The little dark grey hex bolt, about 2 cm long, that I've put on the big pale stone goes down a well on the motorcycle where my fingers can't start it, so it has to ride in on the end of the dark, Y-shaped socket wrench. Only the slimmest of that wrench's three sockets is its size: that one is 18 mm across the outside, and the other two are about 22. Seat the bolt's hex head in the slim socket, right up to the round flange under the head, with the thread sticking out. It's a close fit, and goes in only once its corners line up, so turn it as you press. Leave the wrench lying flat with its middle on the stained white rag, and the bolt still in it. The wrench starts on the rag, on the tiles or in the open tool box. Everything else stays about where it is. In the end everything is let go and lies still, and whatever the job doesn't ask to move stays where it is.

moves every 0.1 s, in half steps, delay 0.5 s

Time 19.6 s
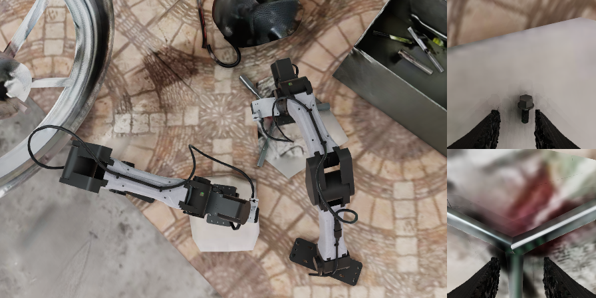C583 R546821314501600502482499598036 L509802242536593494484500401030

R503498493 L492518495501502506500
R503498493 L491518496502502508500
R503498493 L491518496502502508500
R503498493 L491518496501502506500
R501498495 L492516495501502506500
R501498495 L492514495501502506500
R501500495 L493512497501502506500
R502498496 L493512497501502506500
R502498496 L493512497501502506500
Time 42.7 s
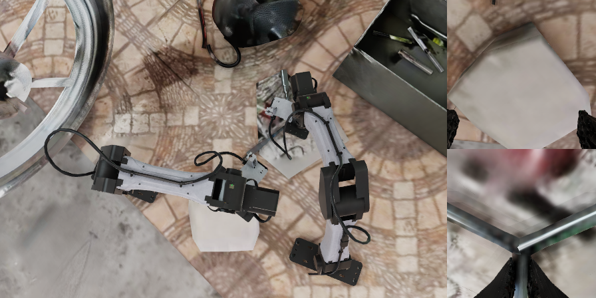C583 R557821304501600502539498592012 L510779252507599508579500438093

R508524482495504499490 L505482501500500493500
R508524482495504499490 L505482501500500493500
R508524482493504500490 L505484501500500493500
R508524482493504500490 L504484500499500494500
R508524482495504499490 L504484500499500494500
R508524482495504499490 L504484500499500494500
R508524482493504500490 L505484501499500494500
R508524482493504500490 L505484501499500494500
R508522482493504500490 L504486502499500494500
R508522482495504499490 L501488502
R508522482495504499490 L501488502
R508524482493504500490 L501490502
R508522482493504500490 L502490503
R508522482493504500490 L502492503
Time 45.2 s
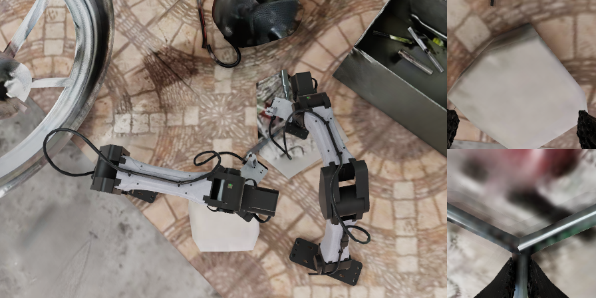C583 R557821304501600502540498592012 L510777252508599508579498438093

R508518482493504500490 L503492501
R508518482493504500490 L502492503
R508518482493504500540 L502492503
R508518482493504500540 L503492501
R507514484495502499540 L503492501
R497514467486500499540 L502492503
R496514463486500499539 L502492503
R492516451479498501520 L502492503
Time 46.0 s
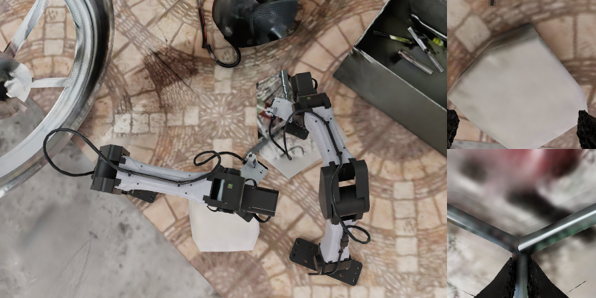C583 R558822306501600504541496591036 L510777252508599508579498438093

R489520442475496501500 L503492501
R488520440475496501500 L503492501
R488520440475496501500 L503492501
R488520440475496501500 L503492501
R486492445476496503500 L503492501
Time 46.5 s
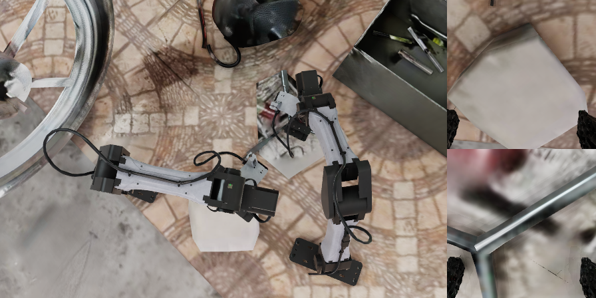C583 R560821310502599511543489590093 L510777252508599508579498438093

R484464449478494502500 L503492501
R481416453483488515500 L503494501
R478372462493482527500 L503494501
R473338486512474551500 L503494501
R475318496525468569500 L503496501
R477338493524468572500 L503496501
R469366486521466567500 L502496499
R457400482514466555500 L502496499
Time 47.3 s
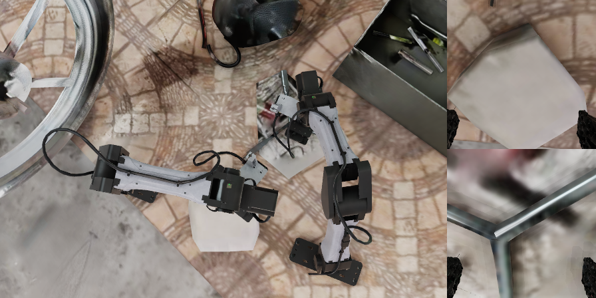C583 R559816306496600504541498591094 L510777252509599507579498438093

R454416481512470544500 L502496499
R460426484511478531500 L503496501
R469438486509484523500 L503496501
R474444488507488516500 L503496501
R478446490507490512500
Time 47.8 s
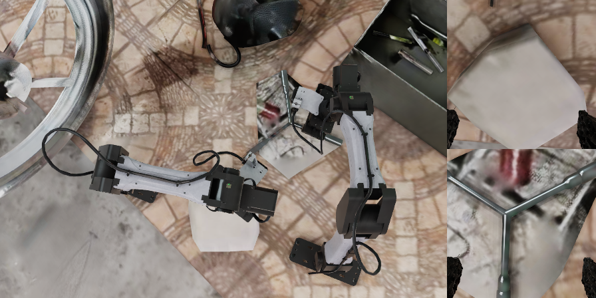C583 R561797307465593513533499594094 L510777252509599507579498438093

R480448493509492511500
R482450492508492509500
R482450492508492509500
R482450492508492509500
R482450492508492509500
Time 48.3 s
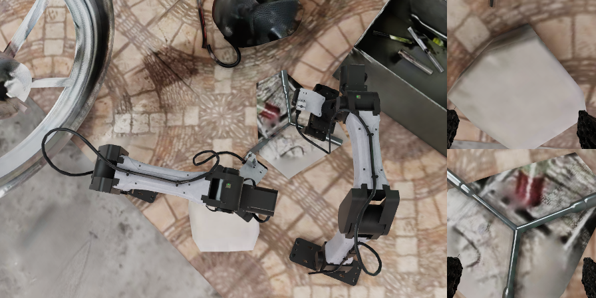C583 R558794306456589512527501596094 L510777252509599507578497438093

R482450492508492509500
R482450492508492509500
R484454493507494508500
R487468494504496507500
R491484493
R494498494
R496502498
hold
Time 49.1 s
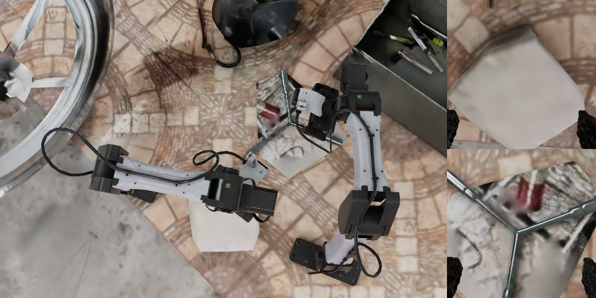C583 R557788306453587514524498597094 L510776252510599507578497438093

hold
hold
hold
hold
hold
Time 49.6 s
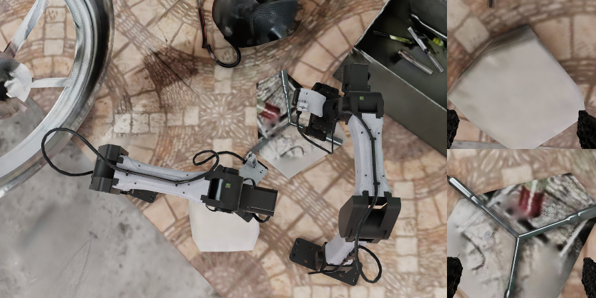C583 R556787305452587513524498597094 L510776252510599507578497438093

hold
hold
hold
hold
hold
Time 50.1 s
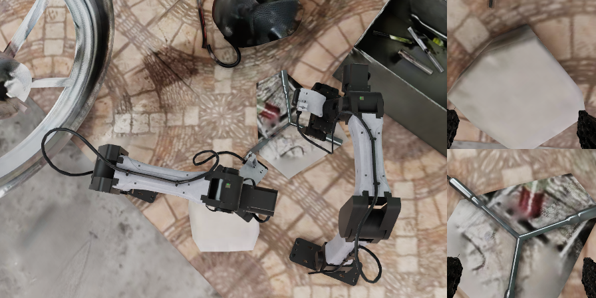C583 R556787306451586513524498597094 L510776252510599507578497438093

hold
hold
hold
hold
hold
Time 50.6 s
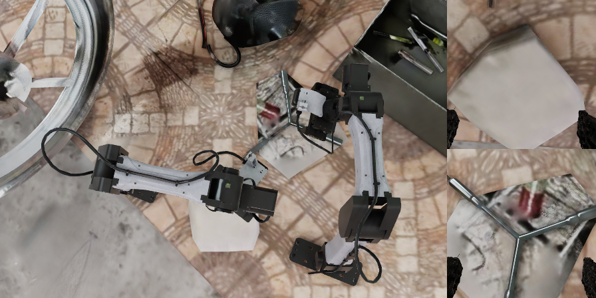C583 R556787306451586513524498597094 L510776252510599507578497438093

done
